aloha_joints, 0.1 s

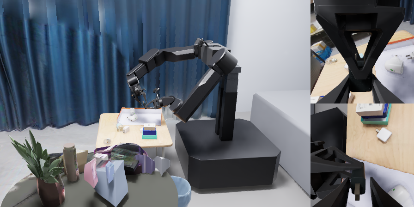R joints -79 16 108 -55 -103 57 63, 450 -35 159, -41 35 -84, 91 5 -42, 33. L joints 40 -8 -98 87 -10 81 -64, 432 -25 141, 97 -1 -25, -10 -93 -34, 33. Camera 575 1781 824, -10 -93 -34, -99 11 0
[0.695, -0.136, -1.716, 1.524, -0.181, 1.419, -1.115, 0.33, -1.377, 0.280, 1.891, -0.959, -1.797, 0.987, 1.091, 0.33]

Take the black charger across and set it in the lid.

[0.695, -0.136, -1.716, 1.523, -0.180, 1.419, -1.115, 0.00, -1.377, 0.280, 1.891, -0.958, -1.798, 0.988, 1.091, 0.00]
